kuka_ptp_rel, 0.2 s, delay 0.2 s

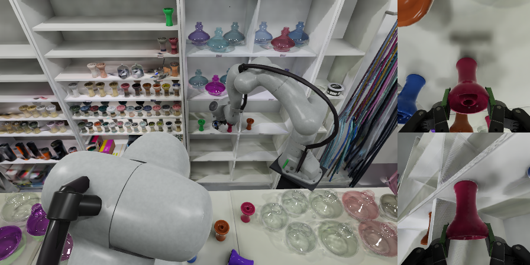R joints 11 59 -22 -104 -53 152 -40, 566 -686 75, -1 -65 -76, 100 -1 0, 55. L joints -10 -11 -51 -163 -53 145 -47, 153 167 282, -25 -18 -95, 57 -82 0, 55. Camera -206 473 1136, 53 -55 -65, -72 -69 0

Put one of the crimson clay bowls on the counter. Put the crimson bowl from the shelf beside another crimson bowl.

R: PTP_REL {A1 0.81, A2 -1.32, A3 0.37, A4 -0.96, A5 0.29, A6 -0.96, A7 0.11}
R: GRIP(14.8)
L: PTP_REL {A1 2.29, A2 -0.56, A3 3.54, A4 1.24, A5 0.93, A6 -2.74, A7 -0.56}
L: GRIP(14.8)
